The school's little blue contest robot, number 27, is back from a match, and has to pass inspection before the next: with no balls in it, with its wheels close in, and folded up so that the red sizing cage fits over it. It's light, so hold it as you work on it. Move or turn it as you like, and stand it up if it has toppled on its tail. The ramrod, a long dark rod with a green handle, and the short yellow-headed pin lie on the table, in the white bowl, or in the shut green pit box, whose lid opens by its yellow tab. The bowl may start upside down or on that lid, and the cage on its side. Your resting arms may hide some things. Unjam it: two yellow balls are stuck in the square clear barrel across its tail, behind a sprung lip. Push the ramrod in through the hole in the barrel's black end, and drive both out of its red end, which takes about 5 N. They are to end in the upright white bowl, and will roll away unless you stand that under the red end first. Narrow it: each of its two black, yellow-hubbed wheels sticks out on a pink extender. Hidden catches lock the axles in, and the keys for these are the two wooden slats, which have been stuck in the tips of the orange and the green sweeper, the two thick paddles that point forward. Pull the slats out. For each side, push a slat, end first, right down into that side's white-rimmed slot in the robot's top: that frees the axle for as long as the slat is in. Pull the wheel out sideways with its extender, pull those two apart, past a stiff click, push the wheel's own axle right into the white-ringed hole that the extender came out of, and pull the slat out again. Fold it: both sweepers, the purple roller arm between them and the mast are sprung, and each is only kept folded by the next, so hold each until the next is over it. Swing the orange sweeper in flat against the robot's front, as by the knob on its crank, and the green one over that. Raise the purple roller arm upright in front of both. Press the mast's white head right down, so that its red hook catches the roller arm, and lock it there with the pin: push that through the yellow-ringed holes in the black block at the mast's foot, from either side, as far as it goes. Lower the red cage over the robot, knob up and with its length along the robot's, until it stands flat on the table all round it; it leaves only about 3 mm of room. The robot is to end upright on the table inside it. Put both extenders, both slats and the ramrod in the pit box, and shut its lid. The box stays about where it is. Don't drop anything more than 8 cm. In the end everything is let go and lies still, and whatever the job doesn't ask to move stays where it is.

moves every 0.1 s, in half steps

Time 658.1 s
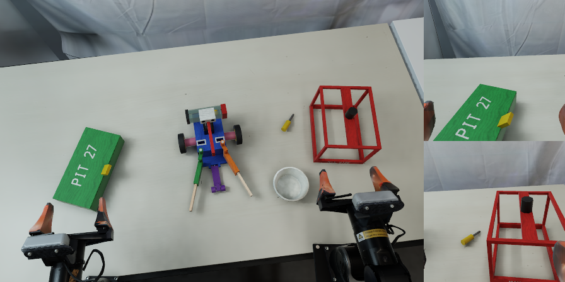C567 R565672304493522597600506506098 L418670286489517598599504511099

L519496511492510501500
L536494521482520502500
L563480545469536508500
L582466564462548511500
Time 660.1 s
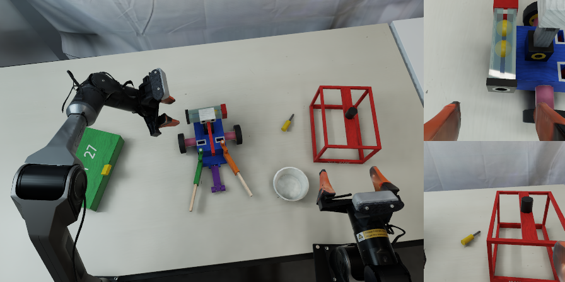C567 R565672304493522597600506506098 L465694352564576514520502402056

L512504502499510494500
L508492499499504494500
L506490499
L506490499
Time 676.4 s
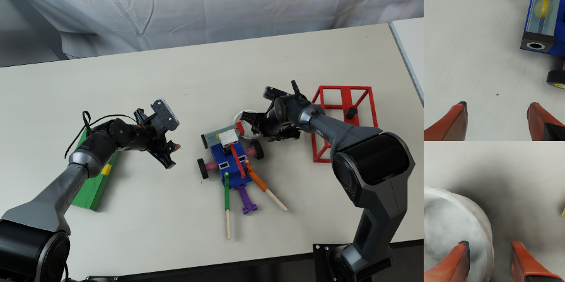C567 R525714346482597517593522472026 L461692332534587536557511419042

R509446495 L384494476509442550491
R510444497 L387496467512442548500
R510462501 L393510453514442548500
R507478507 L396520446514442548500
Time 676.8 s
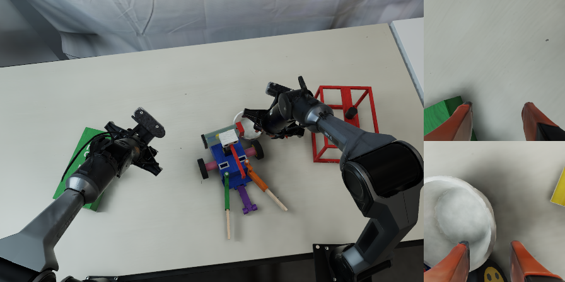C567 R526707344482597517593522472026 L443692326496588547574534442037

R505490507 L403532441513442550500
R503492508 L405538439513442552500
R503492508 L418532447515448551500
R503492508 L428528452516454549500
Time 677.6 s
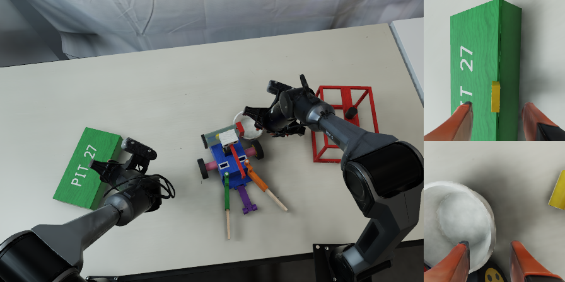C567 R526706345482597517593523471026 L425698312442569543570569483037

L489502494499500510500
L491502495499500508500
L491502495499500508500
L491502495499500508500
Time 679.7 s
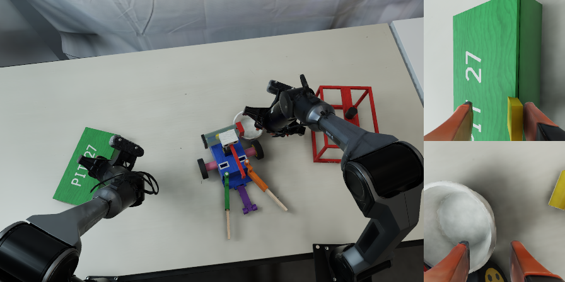C567 R526706345482597517593523471026 L416702317447571545572566481037

L466418512502516440500
L470430512504514454500
L464440513505510460500
L463448519509508467500
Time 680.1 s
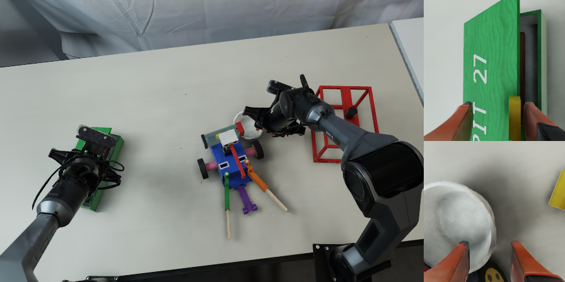C567 R526706345482597517593523471026 L410692318471584547587544476037

L455446522509508465500
L456444524512508467500
L441444530516508460500
L448452529517506466500
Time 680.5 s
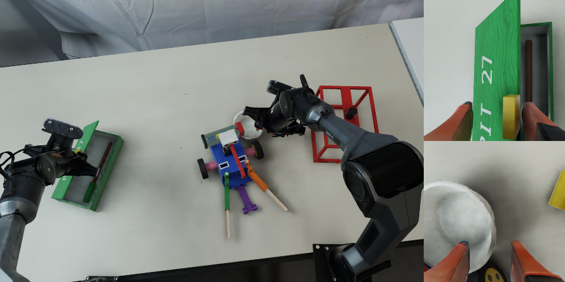C567 R526706345482597517593523471026 L402687319491587548594524475037

L429450535518508456500
L408464540518504444500
L385472545519504436500
L391490544520500440500
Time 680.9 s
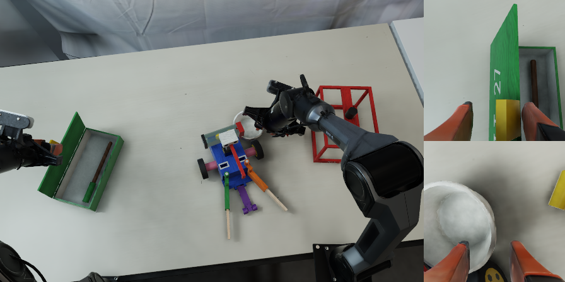C567 R526706345482597517593523471026 L389682324521582553596492474037

L402506535517498448500
L428512527513498461500
L449514519510498473500
L474506513506500485500
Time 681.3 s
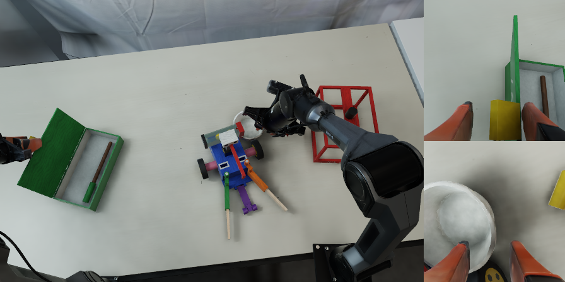C567 R526706345482597517593523471026 L377684328537573558593472476037

L487502508505500495500
L493498507
L495498507
L495498507
L495498507
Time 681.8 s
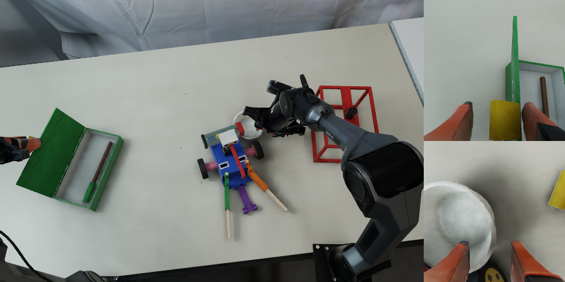C567 R526706345482597517593523471026 L376685328538572558592470476037

L495498505
L495498505
L497498504
L498498502
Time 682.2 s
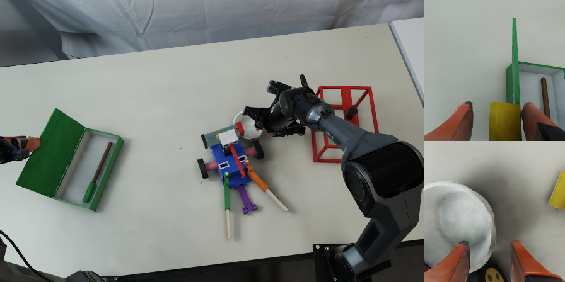C567 R526706345482597517593523471026 L376685329538571559592470475037

L489484490501494506500
L481470477503490510500
L478462471502486512500
L474458466502486514500
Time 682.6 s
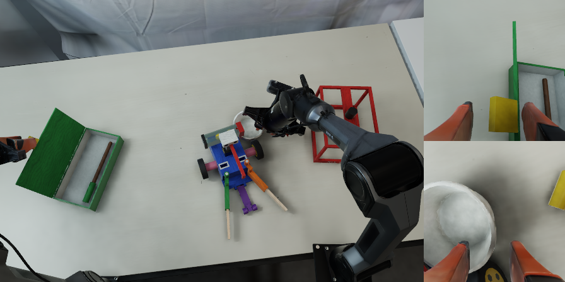C567 R526706345482597517593523471026 L374681327534571561594474478037

L481472475500490512500
L488486484499492508500
L493494489499494504500
L495496491
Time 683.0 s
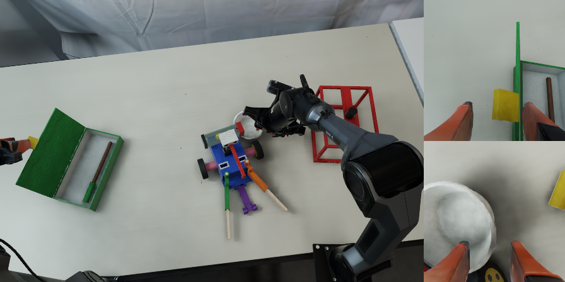C567 R526706345482597517593523471026 L373680325531572562595477480037

L495494491
L495492493
L495494493
L497498496
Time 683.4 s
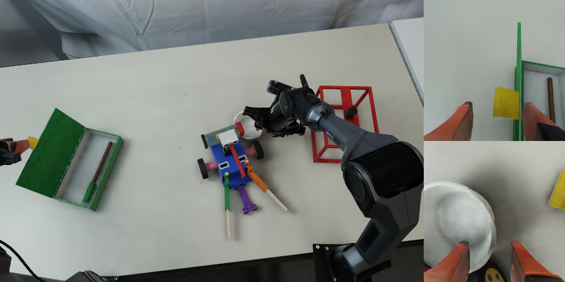C567 R526706345482597517593523471026 L372679324529572563596478481037

hold
hold
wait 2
L515492490494498503500
L531484480489494507500
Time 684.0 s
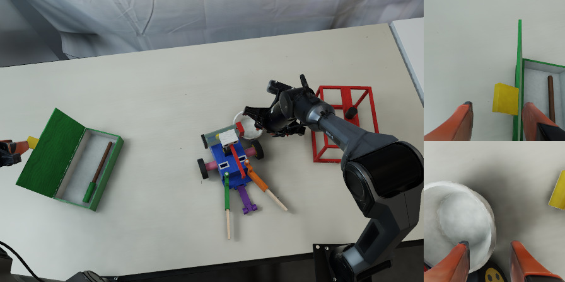C567 R526706345482597517593523471026 L373678323527574562596479484037

L570490463477494507500
L605500456469498508500
L626528448459506507500
L630548447455514508500
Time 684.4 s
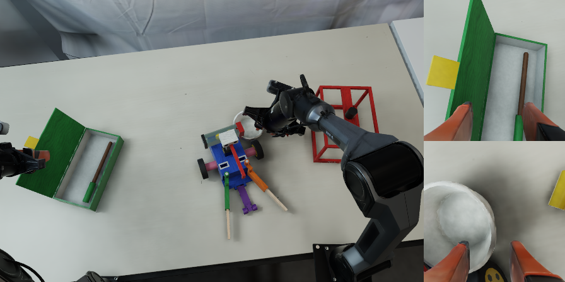C567 R526706345482597517593523471026 L390678315524585547597480486037

L620574446448522509500
L610588444444528513500
L576586460452526514500
L548580476459522517500
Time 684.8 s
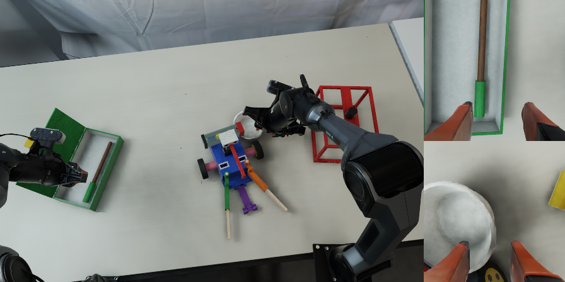C567 R526706345482597517593523471026 L408691306523596517596482477037

L512576502472516516500
L491572519480510515500
L478558529488504513500
L471544538496502512500
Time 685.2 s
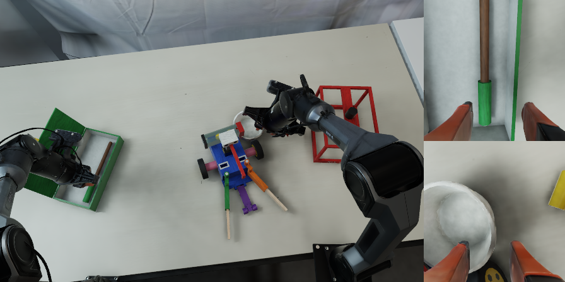C567 R526706345482597517593523471026 L407702308516599504596486475037

L480524532499502508500
L491512521
L498504512
L501502508
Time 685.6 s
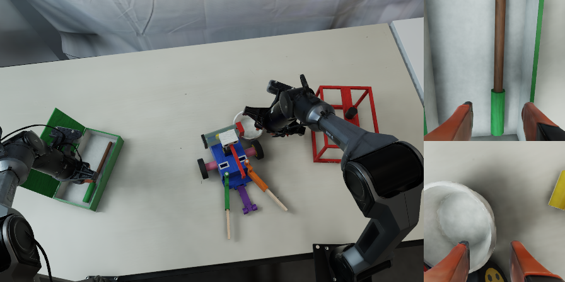C567 R526706345482597517593523471026 L405704310513599504596488475037

L501502508
L501502506
hold
hold
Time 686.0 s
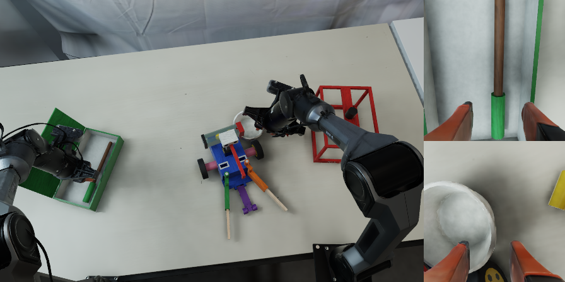C567 R526706345482597517593523471026 L405704311513599504596488474037

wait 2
L496500485
L492500471498500500500
L491504460
L490504456496500501500
L492508467
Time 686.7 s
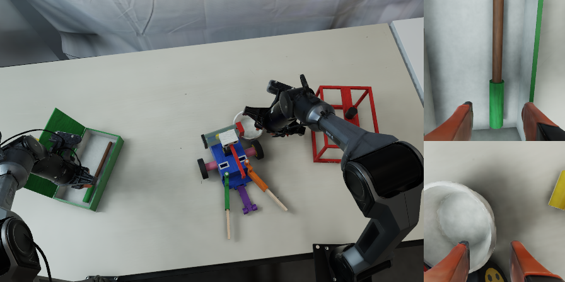C567 R526706345482597517593523471026 L404705306513599502596488474037

L493512475
L498526484
L502538488
L503546492
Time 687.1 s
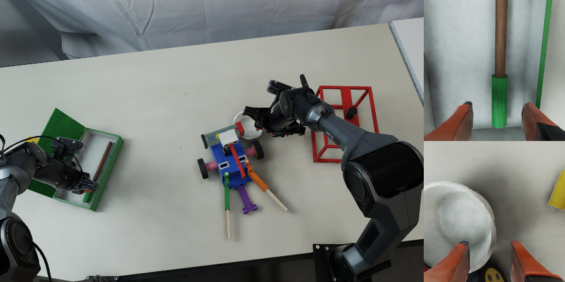C567 R526706345482597517593523471026 L403709304512599502596489474037

L507552495
L507544495
L509534495
L509522495
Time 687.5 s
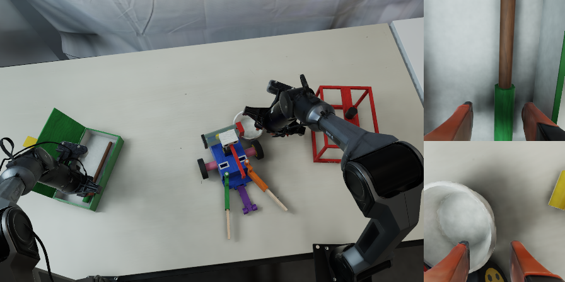C567 R526706345482597517593523471026 L403715304511599502596490474037

L507512495
L507508495
L507506493
L507506493
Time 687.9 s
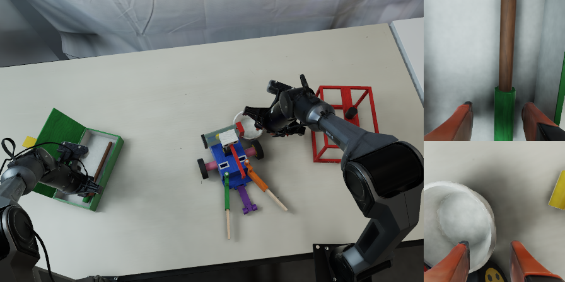C567 R526706345482597517593523471026 L403716304511599502596490474037

L507506493
L505504495
L503502496
hold
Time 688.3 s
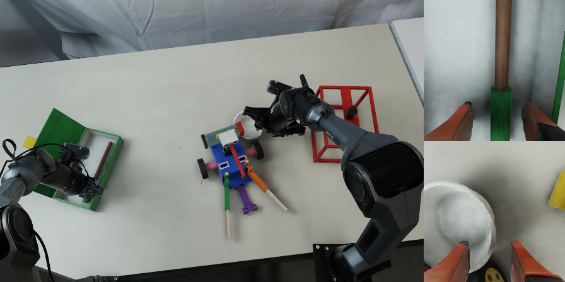C567 R526706345482597518593523471026 L404716304512599502596489474037

L500500498498500500464
L500500498498500500464
L500500500500500500480
L498498500500500500485
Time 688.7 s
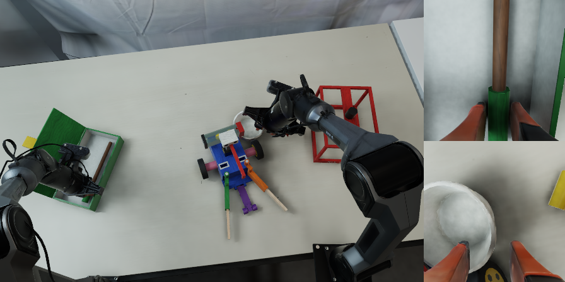C567 R526706345482597518593523471026 L404716304512599502596489474016

L498500500500500500485
L500500500500500500485
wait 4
R500496498502494500531 L500480500
R498494498502490498531 L500462500
R495482493506470497516 L500436500
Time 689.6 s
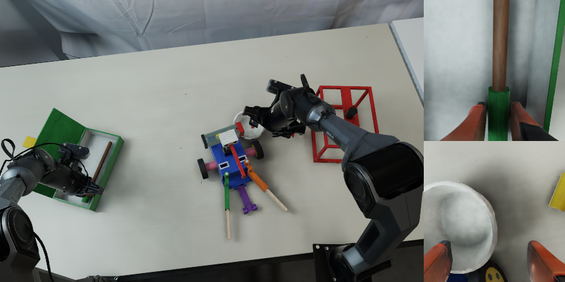C567 R526705345482597518594523475055 L405714304513599502596488474016

R494474487511452495500 L498416502
R492464483515438494500 L498432502
R491464481517432494500 L498458498
R491468479517430494500 L522474499504512503490
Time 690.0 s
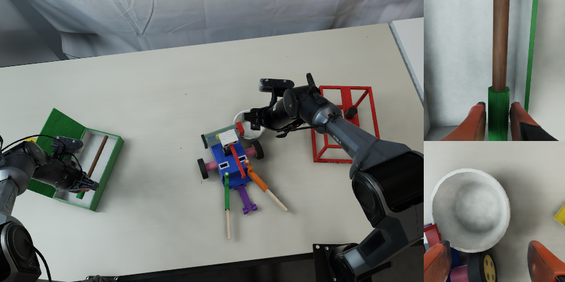C567 R525699344478595521597521510056 L405705304513599502596488474016

R493474479519428494500 L544476502507524505490
R494480483519428494500 L579476499513546506490
R494484487519428496500 L602480494517564506490
R491488493519428496500 L598488493522570505490
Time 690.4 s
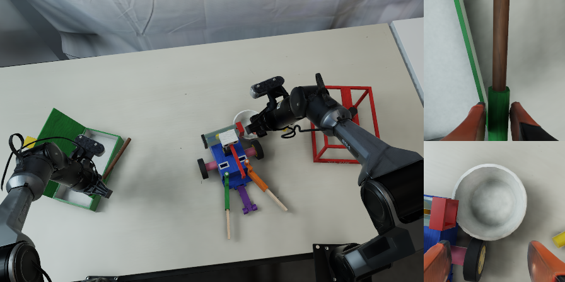C567 R524695342471593521585515550056 L418702303512599504586492449016

R489492494516428498500 L587496500525570505490
R484496498516426498500 L574510522530566502490
R481498504514426498500 L565522539530566500490
R477502505514426500500 L577532571531564496490
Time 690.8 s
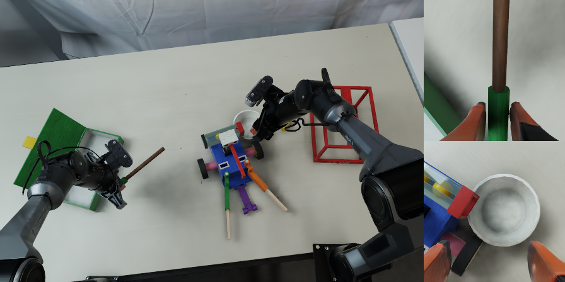C567 R522693343464592517557507582056 L430705306515598513560502420016

R477504503512426500500 L591542591529564494490
R475504503512426502500 L580530577521546495490
R476504501512426504500 L563512559517526496490
R474504499511426506500 L544498536510510497490
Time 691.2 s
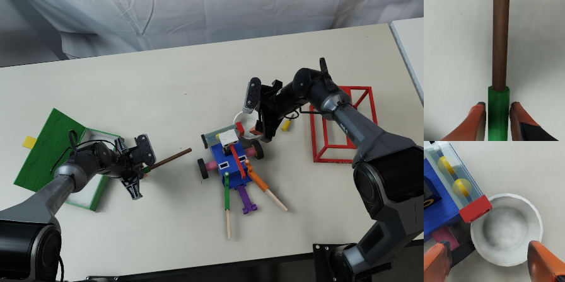C567 R518693345458590508519500598056 L442711316522596517538508408016

R474504499511426506500 L533494525506504499490
R476504497511432508500 L520494517
R478502495511438510500 L510494513
R485502494507452509500 L505494511
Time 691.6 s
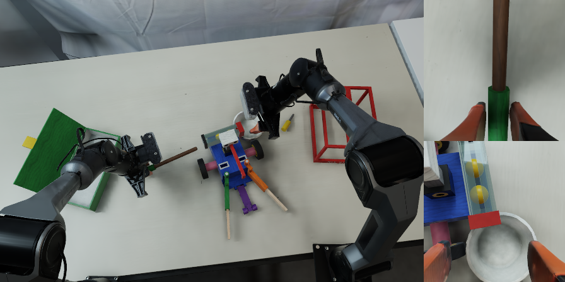C567 R515692345454589499481492598056 L445711317522596518537508407016

R487504494505464507500 L503494510
R491504495501480504500 L503492510
R495504495497490504500 L503494510
R495504495496496503500 L501496506
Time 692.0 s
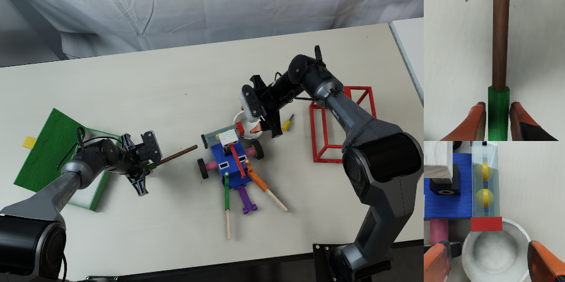C567 R514692345453588495470489595056 L445711318523596519537510408016

R495506495
R497506496
R497506496
R496504497
